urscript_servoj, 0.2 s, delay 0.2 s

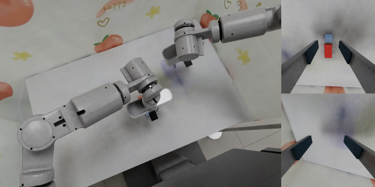R joints 1 94 -22 -68 -85 -83 71, 451 -240 84, 0 -24 -97, -1 97 -24, 79. L joints -6 111 25 -63 72 -68 -80, 308 -2 76, 0 -1 -100, -1 100 -1, 49. Camera 216 73 833, 22 -9 -97, -39 -92 0
servoj([0.0227, 1.6475, -0.3805, -1.1813, -1.4844, -1.4561, 1.2333]) # right
rq_move(40) # right
servoj([-0.1043, 1.9387, 0.4368, -1.1062, 1.2575, -1.1900, -1.3996]) # left
rq_move(121) # left

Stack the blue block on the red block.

rq_move(41) # right
servoj([-0.0639, 1.9427, 0.4711, -1.1028, 1.2808, -1.1542, -1.4120]) # left
rq_move(124) # left
